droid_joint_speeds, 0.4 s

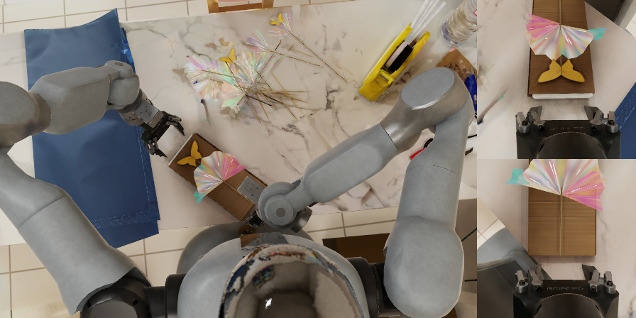R joints 5 68 -96 126 124 -19 66, 175 -26 23, 8 9 -99, 74 -67 -1, 69. L joints 149 54 -59 -86 -31 -20 39, 365 188 18, -29 -31 -91, -74 67 1, 73. Camera 89 39 1271, 17 -2 -98, -9 -100 0

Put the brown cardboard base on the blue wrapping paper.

[0.01, 0.07, 0.06, -0.09, 0.07, -0.05, -0.01, 0.31, 0.00, 0.01, -0.02, -0.11, 0.01, 0.11, -0.04, 0.28]
